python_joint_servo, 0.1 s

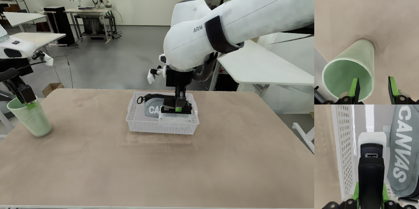R joints 42 8 -8 -115 0 122 -50, 479 -81 115, 0 0 -100, 100 -6 0, 28. L joints -6 -25 9 -143 9 121 31, 418 445 168, 4 7 -100, -52 -85 -8, 43. Camera 26 8 485, 78 -1 -63, 0 -100 2
right.servo_j([0.736, 0.137, -0.141, -2.004, -0.003, 2.131, -0.871])
right.gripper.move(0.028)
left.servo_j([-0.111, -0.441, 0.165, -2.496, 0.151, 2.105, 0.539])
left.gripper.move(0.043)

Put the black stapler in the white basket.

right.servo_j([0.735, 0.145, -0.139, -2.012, -0.002, 2.150, -0.874])
right.gripper.move(0.000)
left.servo_j([-0.111, -0.428, 0.166, -2.509, 0.151, 2.133, 0.538])
left.gripper.move(0.044)
